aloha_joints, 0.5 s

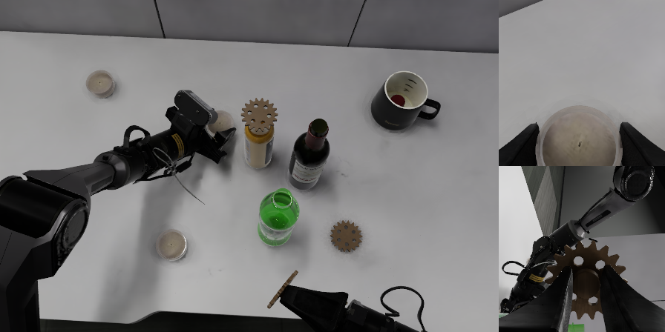R joints 39 63 -8 -39 -54 -61, 142 -53 253, 35 94 -1, 10 -3 99, 19. L joints -17 130 -68 45 -28 -27, 487 88 26, 62 -53 -57, -65 -76 0, 56. Camera 96 -1 865, 34 2 -94, 7 -100 0
[-0.305, 2.262, -1.188, 0.781, -0.487, -0.469, 0.56, 0.685, 1.094, -0.144, -0.679, -0.942, -1.073, 0.19]

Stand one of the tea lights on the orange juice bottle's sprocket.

[-0.385, 1.974, -1.077, 0.698, -0.261, -0.324, 0.15, 0.685, 1.094, -0.144, -0.679, -0.942, -1.073, 0.00]
